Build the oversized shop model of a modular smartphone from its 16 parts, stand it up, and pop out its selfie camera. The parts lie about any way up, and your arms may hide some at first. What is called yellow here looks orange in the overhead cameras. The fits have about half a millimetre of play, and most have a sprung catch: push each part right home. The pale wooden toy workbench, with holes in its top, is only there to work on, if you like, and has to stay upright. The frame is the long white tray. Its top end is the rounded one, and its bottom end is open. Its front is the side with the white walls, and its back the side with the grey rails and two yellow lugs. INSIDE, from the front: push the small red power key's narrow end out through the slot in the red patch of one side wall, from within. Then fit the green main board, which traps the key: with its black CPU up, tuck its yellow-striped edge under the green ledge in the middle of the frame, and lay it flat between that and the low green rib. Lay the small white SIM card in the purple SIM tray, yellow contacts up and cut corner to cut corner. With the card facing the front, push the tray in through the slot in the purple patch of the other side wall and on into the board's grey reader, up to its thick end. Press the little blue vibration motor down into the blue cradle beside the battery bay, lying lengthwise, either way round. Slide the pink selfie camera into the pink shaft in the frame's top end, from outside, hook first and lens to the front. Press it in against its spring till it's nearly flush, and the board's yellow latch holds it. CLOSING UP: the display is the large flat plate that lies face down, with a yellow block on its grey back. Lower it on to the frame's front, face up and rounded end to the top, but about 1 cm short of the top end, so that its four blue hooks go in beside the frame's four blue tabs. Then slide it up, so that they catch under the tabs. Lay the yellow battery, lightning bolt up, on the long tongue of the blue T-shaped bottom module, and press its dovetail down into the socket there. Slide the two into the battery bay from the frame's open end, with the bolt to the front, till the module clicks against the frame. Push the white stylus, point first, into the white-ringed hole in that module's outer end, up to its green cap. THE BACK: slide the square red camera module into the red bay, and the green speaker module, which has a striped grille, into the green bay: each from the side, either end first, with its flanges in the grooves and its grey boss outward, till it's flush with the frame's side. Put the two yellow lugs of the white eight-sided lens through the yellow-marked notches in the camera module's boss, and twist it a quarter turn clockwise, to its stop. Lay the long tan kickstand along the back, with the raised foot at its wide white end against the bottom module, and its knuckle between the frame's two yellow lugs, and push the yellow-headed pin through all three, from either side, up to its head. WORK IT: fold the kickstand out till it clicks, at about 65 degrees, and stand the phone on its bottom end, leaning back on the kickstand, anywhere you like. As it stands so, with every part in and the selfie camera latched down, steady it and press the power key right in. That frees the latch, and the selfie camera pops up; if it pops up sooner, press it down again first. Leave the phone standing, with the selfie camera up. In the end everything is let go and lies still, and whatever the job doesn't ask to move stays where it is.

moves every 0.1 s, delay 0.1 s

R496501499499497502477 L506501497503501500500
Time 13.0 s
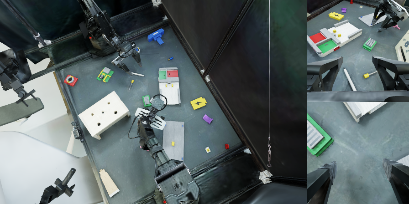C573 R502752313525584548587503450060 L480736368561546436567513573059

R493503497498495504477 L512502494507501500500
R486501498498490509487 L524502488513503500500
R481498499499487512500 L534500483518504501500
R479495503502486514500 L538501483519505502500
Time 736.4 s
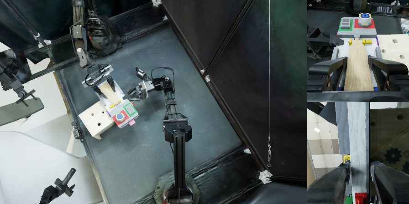C573 R464725324406500465500600499022 L451720329550551430581502559041

R500492500503500501490 L498507506
R500492501503500501490 L498507505
R500492501503501501490 L498507506
R500492500503501501490 L498506505
R500493501503500501490 L498507505
R500492501503500501490 L498507505
R500492501503500501490 L497506505
R500492501503500501490 L497506505
R500492501503500501490 L498507506
R500492500503500501490 L498507505
R500493501503500501490 L498506505
R500492501503501501490 L498506505
R500492501503501501490 L497507505
R501493501503501501490 L497507505
R501493501503501501490 L499502503503500502490
R500492501503501501490 L501496501505500503490
R500492500503500501490 L500496501507499505490
R500492500503500501490 L500496500508498507490
R500492500503500501490 L499495500508498509490
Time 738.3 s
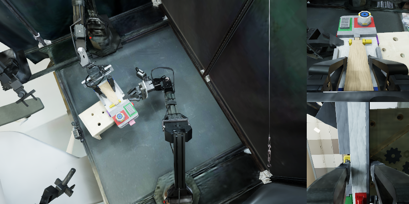C573 R464725324406500465500600499022 L451719329548557433582499558041

R500493501 L500495500508498509490
R500492500503500501490 L500495499509498509490
R500492500503500501490 L500494499510498509490
R500492501503501501490 L500494499510498510490
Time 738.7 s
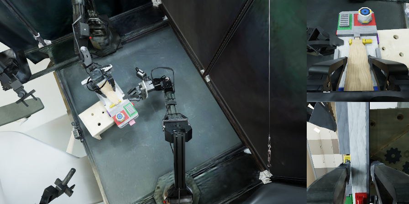C573 R464725324406500465500600499022 L451717329542569441582499558041

R500493501 L500493498510498510490
R500492500503500501490 L501493498511498510490
R500493500 L501492497512498511490
R500492500503500501490 L501493496514498512490
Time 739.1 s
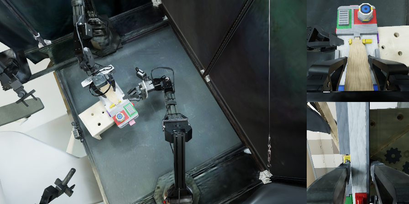C573 R464725324406500465500600499022 L452715328535581452581500558041

R500493500503501501490 L502492496515498512490
R500492500503500501490 L503492496515498512490
R500492501 L503493496515499512490
R500492501 L503493495515499512490
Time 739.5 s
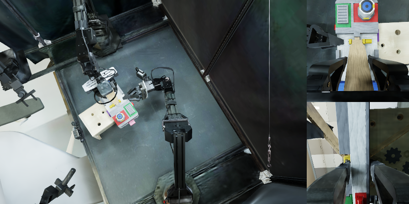C573 R464725324406500465500600500022 L452713327523592469581500559041

R500492501503501501490 L504494495516499512490
R500493500 L504494494515499512490
R500492501503501501490 L503494494514500511490
R500492501 L503495495512499510490
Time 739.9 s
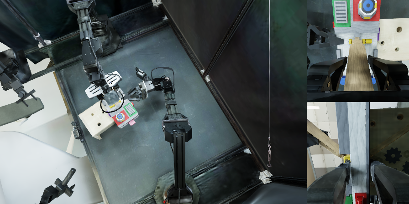C573 R464725324406500465500600500022 L453711325510599488581499559041

R500492501 L503496494511499509490
R500492501 L503496495510500507490
R500492501 L503496495509500507490
R500492501 L502498497505500504490
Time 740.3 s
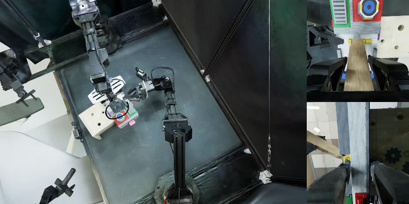C573 R464725324406500465500600500022 L454710324499600503581499559041

R500492501 L501499498
R500492501 L501499498
R500492501503501501490
R500492501 L501499498
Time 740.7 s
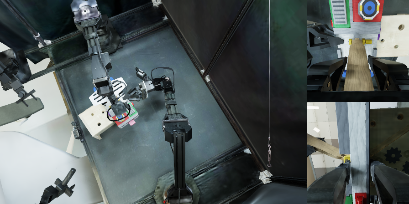C573 R464725324406500465500600500022 L455710323497600506581499559041

R500493501
R500492501503501501490
R500493501
R499493501
R500493501
R500493501
R500493501
R500493501 L500499498
R500493501
R500493501
R500492501 L502499498502500502490
R500493501 L502498497504500504490
R500494502 L502499497506500505490
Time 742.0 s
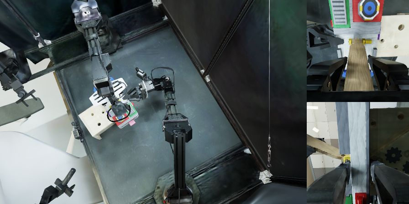C573 R464725324406501465501600501022 L455710323495600508581499559041

R500494502 L502499497506500505490
R499495501 L503500497506500505490
R500494502 L502499497506500505490
R500494502 L502500497504501503490
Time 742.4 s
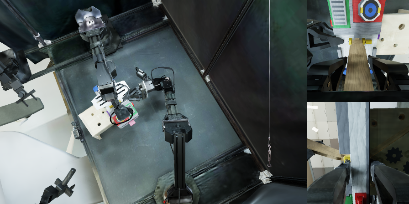C573 R464725324406501465500600502022 L456709322489598516580499560041

R500494502 L501501498
R500494502 L500501498
R500495502
R500495501
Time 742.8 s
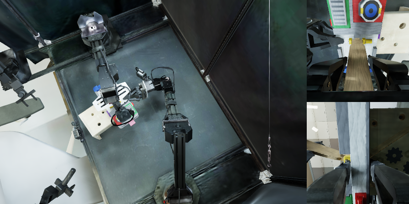C573 R464725324406501465500600502022 L456709322487597519580499559041

R500495502
R500495502
R500495502 L501501498
R500495502 L500501498
R500494502 L501502499
R500495502
R500495502
R500496502
R500495502 L501501499499500500518
R499495501 L501501499499500500518
R500495502 L500500499499500500515
R500495500 L496496501
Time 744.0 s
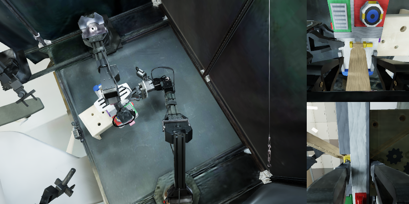C573 R464724324406501466500600502023 L457711321487598518580499560057

R500496500 L495495501
R500496500 L495496502
R500497499 L495495502
R501497500 L496490501497501498500
R501497500 L496484501495501497500
R500498499 L495471500489502493500
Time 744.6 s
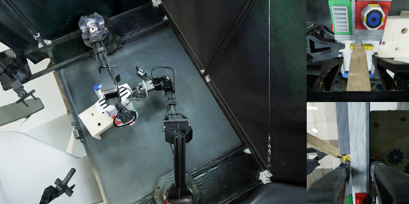C573 R464724324406501466500600502023 L458711321489598518580498560057

R501498500 L494460500484502490500
R501498500 L493453500481502488500
R500497499 L492451499480502488500
R501497500 L497455504482502491460
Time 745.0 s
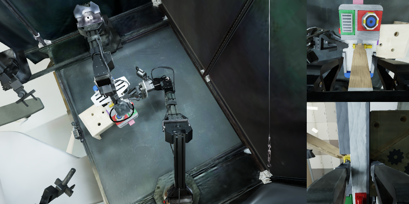C573 R464724324406501466500600502023 L459701320501600501580499560057

R501497500 L501458508483502494460
R500498499 L510466518486502500460
R501498500 L519474525488502506476
R500498499 L523479529490501509492
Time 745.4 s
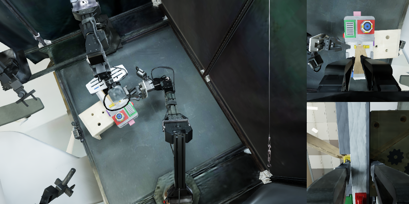C573 R464724324406501466500600502023 L462689322505598483581506558005

R501498499 L524482529489500509500
R500498499 L520483529488501508500
R500497500 L518484528487501508500
R501497500 L519486527485499507500
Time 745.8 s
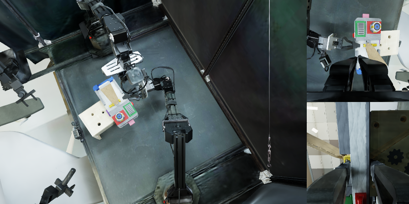C573 R464724324406501466500600502023 L473685332496596471580520556000

R501498500 L520488527484498506500
R501497500 L518489525485497505500
R500497499 L518491524484496504500
R500498499 L519493525482495503500
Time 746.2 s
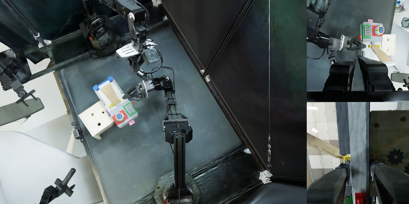C573 R464724324406501466500600502023 L483683342492589455576535555000

R500497499 L513494518486495502500
R500498499 L514497518485493501500
R501498499 L515499518483493500500
R500498499 L512498516487493500500
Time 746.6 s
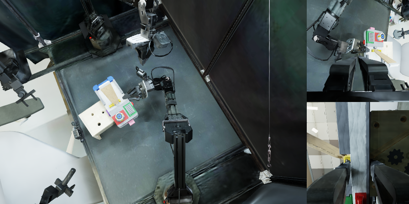C573 R464724324406501466500600502023 L492683350495580440571545554000

R501498500 L514499517487491499500
R500498499 L515502517485490498500
R500497499 L512500513488492499500
R501495500 L511501512491493499500
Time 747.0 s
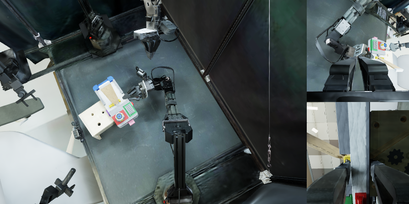C573 R464724324406501466500600502023 L500684358505570429565551556000

R501493500 L507502508491494499500
R502488500 L509502511490493499500
R503486500 L511502512490492498500
R503485501 L512502512491491498500
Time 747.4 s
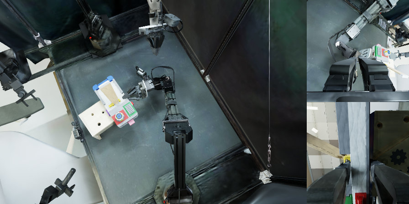C573 R464722324406501466500600503023 L505686363514563424561555557000

R502488501 L510503510491492498500
R502490501 L507501508492494498500
R502491501 L506500505493495499500
R501492501 L503500503495496499500
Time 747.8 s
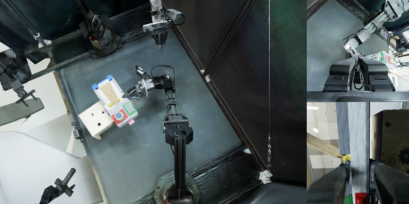C573 R464720324406501466500600502023 L510689369523557421557558559000

R502493501 L501498502495497499500
R502492502 L500498501496498499500
R502492502 L500499501496498500500
R503493502 L500498501496498499500
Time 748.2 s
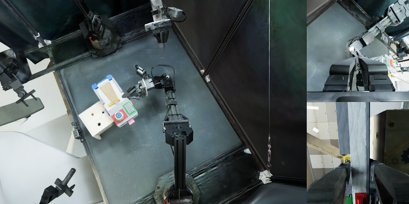C573 R464719324406501465500600502023 L513690371528554421554559560000

R503493501 L500498501496498499500
R503492501 L499498499497499500500
R502494502 L497497497
R502495502 L495496496
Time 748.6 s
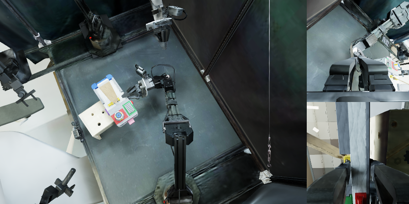C573 R464718324406501465500600502023 L514690373531553421553560560000

R503496502 L496496496
R503496502 L495496495
R503496502 L495496495
R502496502 L496496496
R502496502 L495496495
R502497502 L496496496
R502497501 L495496495
R503497501 L495496496
R502497501 L495496495
R502498501 L495496495
R503497501 L495496495
R502498502 L496496496
R502498501 L495496495
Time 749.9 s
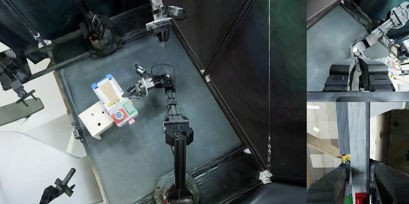C573 R464718324406500465500600502023 L514690373531553421553560560000

R502498501 L496497496
R502498501 L496498496
R502498502 L496497497
R502498501 L496498497
R501498501 L496498497
L496497496
L496498496
L496498497
L496498497
L496498497
L496498496
L496499497
L496498497
L496498497
R507499503 L496498496
R514500507 L496498497
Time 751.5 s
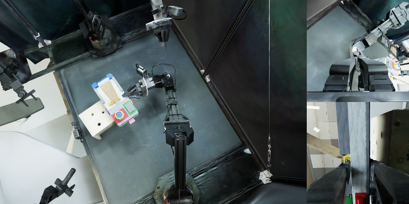C573 R465717324406500465499600502022 L514690372531552421553560560000

R521501510497502498490 L496497496
R524505511493504496490 L496498497
R526508511490506494490 L496497496
R526508510488508493490 L496498497
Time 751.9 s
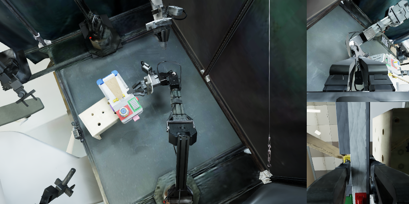C573 R472714328405501468502600498022 L514690372531552421553560560000

R526508510487509492490 L496499497
R526506508486509492490 L496498497
R526505507485510492490 L496498496
R526505507485510492490 L496498497
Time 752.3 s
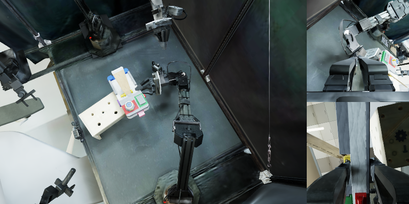C573 R481715331403505478509598482022 L514690372531552421553560560000

R526505506484510492490 L496498497
R526506506483510493490 L496498497
R527506506483511493490 L496498496
R526506505483511494490 L496498497
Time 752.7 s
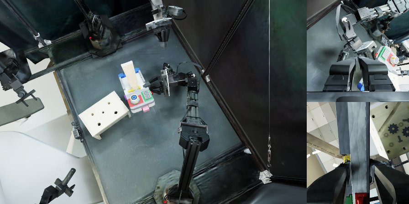C573 R490714334401511488515592463022 L514690372531552421553560560000

R526505505482511494490 L496498497
R525506504481511495490 L496498497
R523507503481511496490 L496498496
R522506502481512496490 L496498497
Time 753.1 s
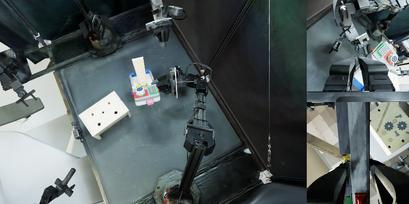C573 R499713337401516499514580442022 L514690372531552420552560560000

R521507501480512497490 L497498497
R519507500480511497490 L497499498
R518507499480511498490 L497498498
R517507499480512499490 L497498498
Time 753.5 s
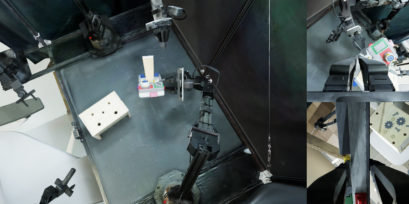C573 R506713338403521509506564423022 L514690372531552420552561560000

R514507497480512500490 L497498497
R512508496480512500490 L497499497
R510508495479512501490 L498498498
R508508495479511502490 L498499498
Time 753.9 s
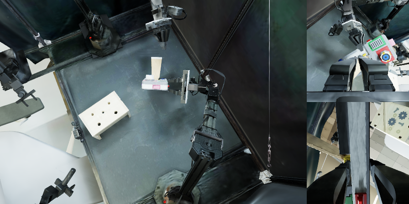C573 R511712338405524518494544410022 L514690372531552420552561560000

R505508493479511503490 L498498497
R503509492480512503490 L498498497
R502509492480512504490 L498498498
R501509492480512505490 L498498498
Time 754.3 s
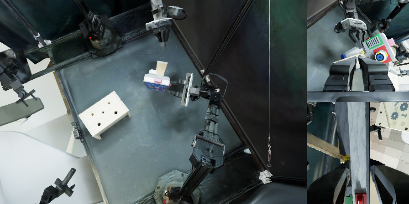C573 R512712337407526526479521404022 L514690372531552420552561560000

R501509493481512506490 L498498498
R501510492481512506490 L497498497
R501512492481511507490 L497498497
R501514493481511508490 L498499498
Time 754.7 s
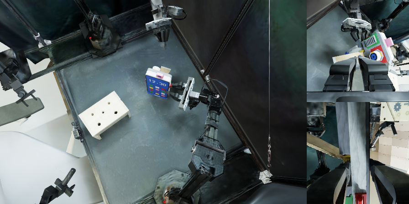C573 R513712335410527533465499406022 L514690372531552420552561560000

R501517493482511509490 L498498498
R500519493482511509490 L497499497
R500521493482511509490 L497499498
R500521494483511509490 L498498498
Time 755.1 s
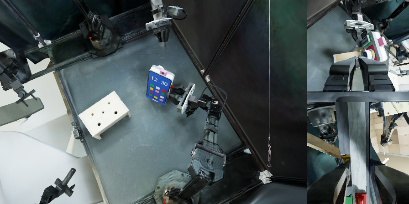C573 R513714334412525540454477414022 L514690372531552420552561560000

R500518495488507506490 L498498497
R500518495489506506490 L498498498
R500517495488506507490 L498498498
R500517495488506507490 L498498498
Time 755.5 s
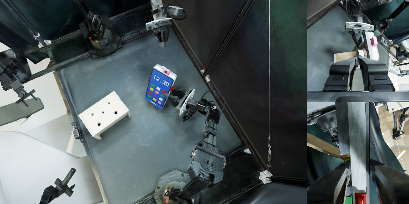C573 R514717334414524546449463423022 L514690372531552420552561560000

R500518495488506507490 L497498497
R499518495487507509490 L497498497
R499516495490505507490 L498499498
R499515496490506507490 L498499497
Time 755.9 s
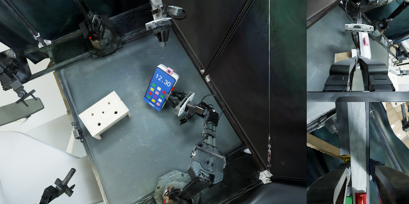C573 R514719334416522550446451431022 L514690372531552420553561560000

R499515496488507508490 L498499498
R498514495490505506490 L498499497
R498513495493502503490 L498499498
R497512495495500502490 L498499498
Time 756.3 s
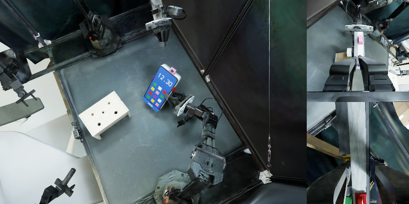C573 R515720334419521554445442440022 L514690372531552420553561560000

R497512495496499502490 L498499498
R497512495496499502490 L498499498
R497512495496499501490
R497513495496499501490 L498499498
R497512495496499501490 L498499497
R497513495496499501490 L498498498
R497513495496499501490 L498498498
R497512495496499501490 L498499498
R497513495496499501490 L498499497
R497513495496499501490 L498500498
R497512495496499501490 L498498498
R497513495496499501490 L498499497
R496515494496499502490 L498499498
R496517494496499502490 L498499498
R495522493495499502490 L498499498
R494526492494499502490 L498499498
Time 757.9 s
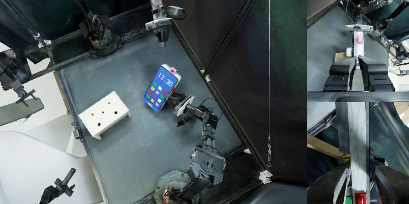C573 R515720334419520555445442440022 L514690372531552420552561560000

R493530491494499503490 L498500498
R492532490494499503490 L498499498
R491530490494498503490 L498499499
R490526489494498502490 L499500498
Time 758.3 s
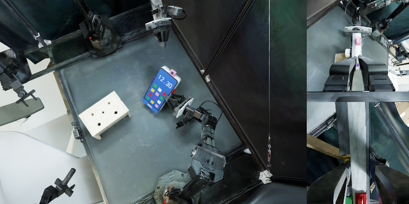C573 R515724333419520555445441441022 L514690372531552420552561559000

R489523489494498502490 L499500498
R489521489494498502490 L498500498
R488521488495498502490 L498499498
R488521488495498501490 L498499498
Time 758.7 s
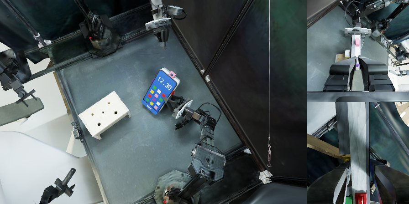C573 R514726331419520556445440442022 L514690372531552420552561559000

R488521488495498501490 L499500498
R489519489495498501490 L499500498
R489519489495497501490 L498499499
R490518490495497501490 L498499498
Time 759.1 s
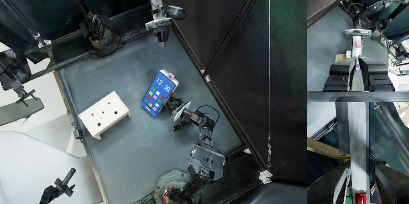C573 R512727330419520555445440442022 L514690372531552420552561559000

R491517491495498502490 L498500498
R491517491495498501490 L498500498
R492516492495498501490 L499500498
R492516492495497501490 L499500498
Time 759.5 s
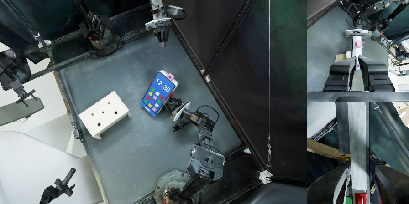C573 R512727330419520556445440442022 L514690372531552420552561559000

R492516492495497501490 L498499498
R492516492495497501490
R492516492495497501490 L499500498
R492516492496497501490 L499500498
R492516492496497501490 L498500498
R492516492495497501490 L498499498
R492516492495497501490 L499500498
R492516492495497501490 L499500498
R492516492495497501490 L499500498
R492516492495497501490 L501502494500502500500
R492516492495497501490 L503503489501503501500
R492516492495497501490 L508508482503504503500
